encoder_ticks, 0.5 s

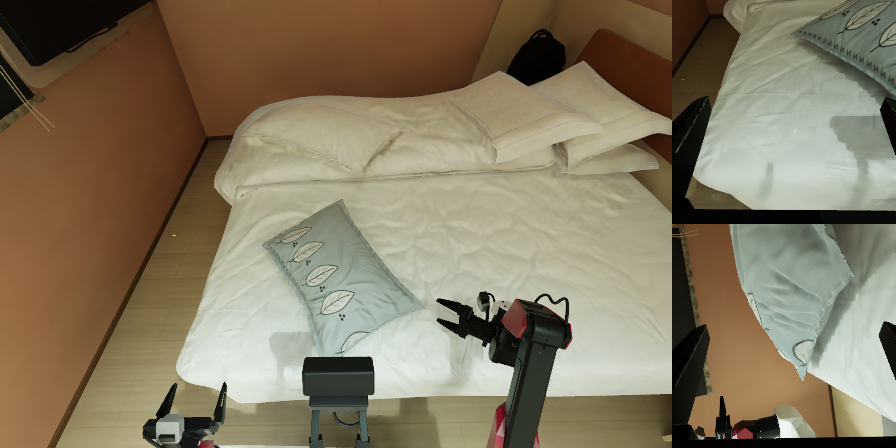R joints -17 131 -28 -73 68 57, 380 -292 140, 56 79 -23, -12 -20 -97, 104. L joints 4 1 1 0 -3 2, 127 337 262, 100 3 -8, 3 -100 -7, 106. Camera -54 -6 1019, 67 4 -74, 2 -100 -3
1852,3543,1731,1215,2822,2699,104,2099,2065,2062,2047,2016,2073,106

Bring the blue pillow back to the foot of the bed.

1851,3541,1733,1232,2824,2695,105,2099,2065,2062,2047,2016,2073,106
